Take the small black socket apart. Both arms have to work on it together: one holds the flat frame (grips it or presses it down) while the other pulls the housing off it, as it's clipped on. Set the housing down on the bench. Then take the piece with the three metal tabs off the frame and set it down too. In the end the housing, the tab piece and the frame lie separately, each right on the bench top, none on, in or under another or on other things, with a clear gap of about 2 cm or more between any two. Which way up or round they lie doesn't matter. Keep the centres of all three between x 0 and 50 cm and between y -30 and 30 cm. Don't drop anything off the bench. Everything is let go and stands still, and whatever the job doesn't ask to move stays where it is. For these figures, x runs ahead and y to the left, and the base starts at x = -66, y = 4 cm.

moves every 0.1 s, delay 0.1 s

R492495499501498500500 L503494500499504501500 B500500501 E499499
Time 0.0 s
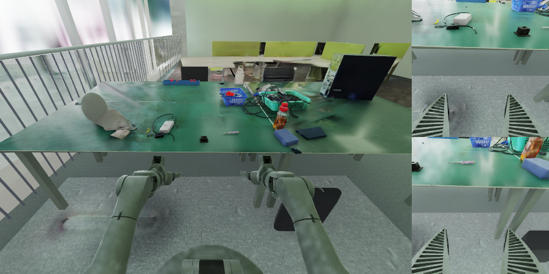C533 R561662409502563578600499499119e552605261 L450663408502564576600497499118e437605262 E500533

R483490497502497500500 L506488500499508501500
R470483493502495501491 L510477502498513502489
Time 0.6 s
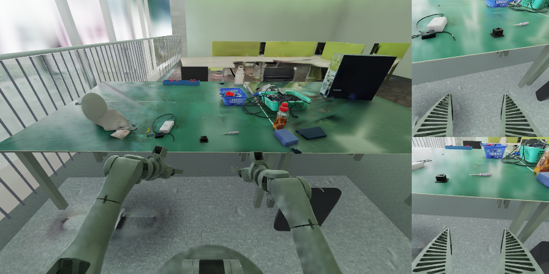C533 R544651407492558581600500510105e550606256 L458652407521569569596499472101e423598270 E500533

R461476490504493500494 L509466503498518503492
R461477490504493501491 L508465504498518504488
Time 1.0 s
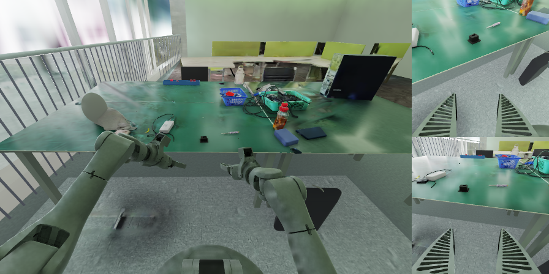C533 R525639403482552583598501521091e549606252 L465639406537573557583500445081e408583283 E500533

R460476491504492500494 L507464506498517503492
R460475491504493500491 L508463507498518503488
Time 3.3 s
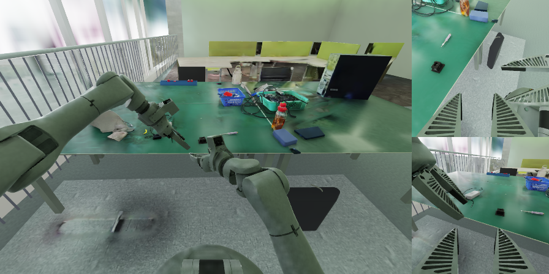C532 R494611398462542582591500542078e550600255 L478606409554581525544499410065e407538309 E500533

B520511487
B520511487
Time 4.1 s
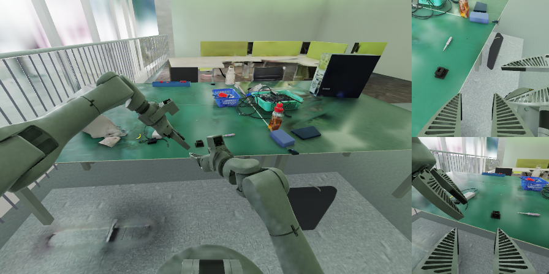C532 R494615400464542583592500540078e547604255 L479611411554581524542499409065e406542313 E500533

B520511487
B520511488
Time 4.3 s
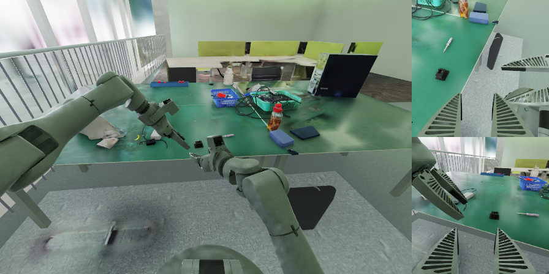C533 R489611399464542583592500540078e542600254 L475607410554581524542499409065e401538312 E500533

B520512488
B520512488
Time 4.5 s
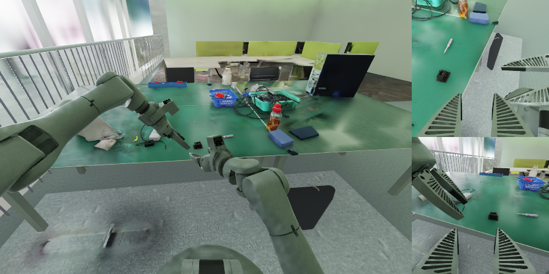C533 R489615395463542583591500541078e544603251 L474610406554581524543499410065e401541307 E500533

B519512487
B519512487
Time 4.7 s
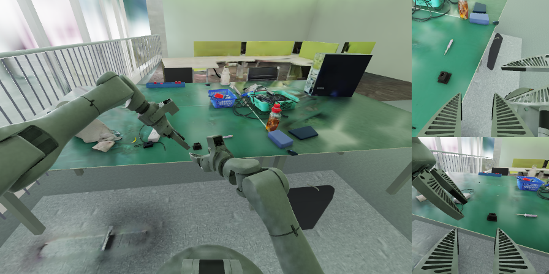C533 R492612398464542583592500540078e545600254 L477607410554581524542499409065e404538312 E500533

B519512487
B519512487
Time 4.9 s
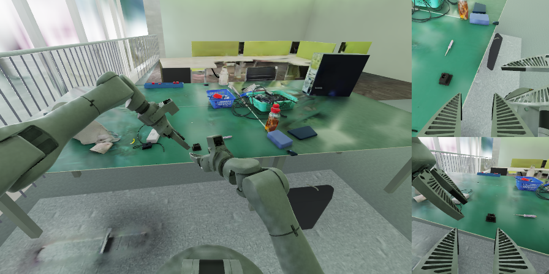C533 R491617397463542583591500540078e545605253 L476612409554581524542499409065e403544310 E500533

B520512488
B520511488
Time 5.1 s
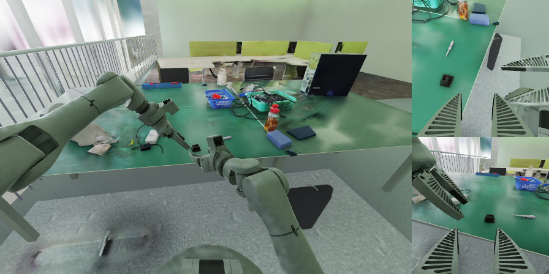C532 R494613399464542583592500540078e546601254 L479608410554581524542499409065e405539312 E500533

B520511488
B520511487
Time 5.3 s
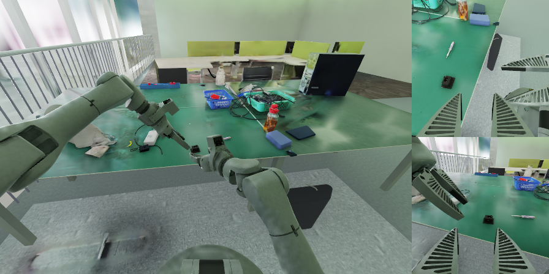C533 R493616398463542583591500541078e547604253 L478611409554581524542499409065e405542310 E500533

B520512487
B519512487
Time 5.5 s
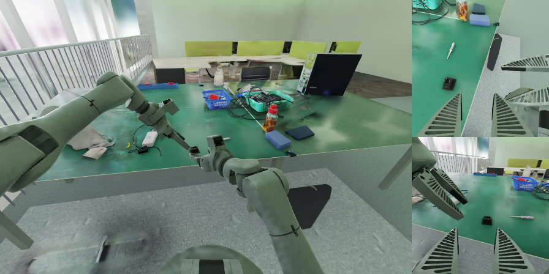C533 R496615398465542584592500539078e546603253 L481610410555581523540499409065e406541313 E500533

B519512488
B519512488
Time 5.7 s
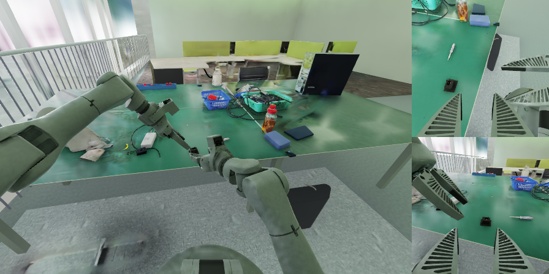C533 R494613398464542583592500540078e547601253 L479608409554581524542499409065e406539311 E500533

B519512488
B520512487
